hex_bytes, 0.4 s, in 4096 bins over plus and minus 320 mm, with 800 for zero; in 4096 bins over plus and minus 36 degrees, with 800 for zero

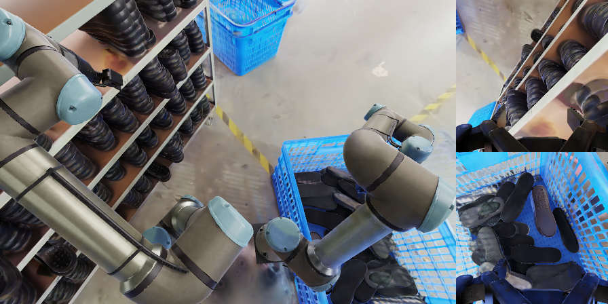R 554 939 277, -7 97 -25, -96 1 28, 88. L -359 489 468, -4 88 48, -100 0 -8, 88. Camera 1452, -2 88 47, 100 2 0

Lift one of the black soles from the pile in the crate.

7F47ED8C880B8977EF000800800800800800800000
